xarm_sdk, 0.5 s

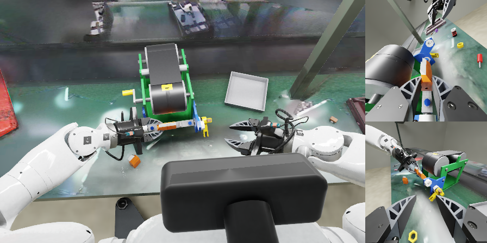R 359 -127 170, 42 81 -41, 89 -46 0, 46. L 424 98 128, 36 -83 -42, -84 -9 -53, 23. Camera 11 48 872, 50 -3 -87, -5 -100 0
right.set_servo_cartesian([359.5, -127.1, 170.4, -179.3, -66.0, 61.9])
right.set_gripper_position(433)
left.set_servo_cartesian([423.9, 98.3, 128.2, -128.7, -47.3, -126.4])
left.set_gripper_position(217)

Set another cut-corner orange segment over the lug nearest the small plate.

right.set_servo_cartesian([359.3, -126.8, 170.5, -179.3, -66.0, 61.9])
right.set_gripper_position(441)
left.set_servo_cartesian([425.5, 98.4, 123.5, -128.9, -47.3, -126.2])
left.set_gripper_position(0)
